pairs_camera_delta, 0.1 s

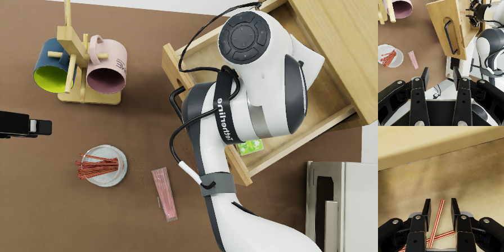R 203 -137 804, 40 -9 91, 27 96 -3, 29. L -229 5 575, 70 6 71, 71 -8 -70, 45. Camera 1010, 9 -10 -99

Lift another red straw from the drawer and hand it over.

R: position x=-1 y=+1 z=+6 rotation rx=+0.0 ry=-0.1 rz=-0.1 grip=+1 | L: grip=+1
